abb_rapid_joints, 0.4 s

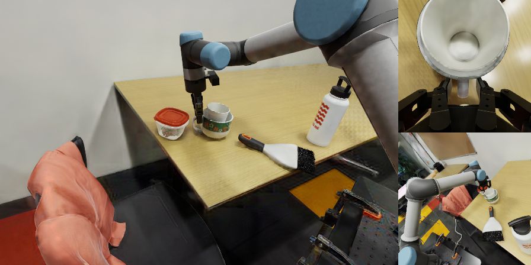R joints -197 -38 66 -110 -100 115, 740 -134 77, -18 -12 -98, -74 67 5, 38. Camera 254 526 530, 49 -68 -54, -75 -64 13
MoveAbsJ [-197.3,-37.6,66.1,-110.4,-99.6,114.9], vmax, fine, tool0;
g_MoveTo 37.9;

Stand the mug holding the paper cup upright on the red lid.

MoveAbsJ [-197.5,-37.2,66.5,-111.5,-99.6,114.9], vmax, fine, tool0;
g_MoveTo 38.1;
